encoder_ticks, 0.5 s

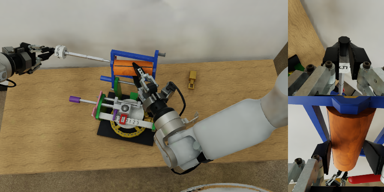R joints 34 74 -111 103 -131 32 -75, 561 49 452, 90 42 -6, -12 11 -99, 48. L joints 23 -51 -26 -80 -149 25 -64, 651 315 448, 63 -45 -63, 63 -17 76, 16. Camera 129 45 1214, 41 -3 -91, -6 -100 0
2438,2887,788,3216,558,2408,1199,48,2308,1467,1754,1137,356,2334,1323,16

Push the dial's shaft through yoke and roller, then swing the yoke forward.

2457,2884,861,3278,680,2490,1229,3,2308,1467,1754,1137,356,2334,1323,0
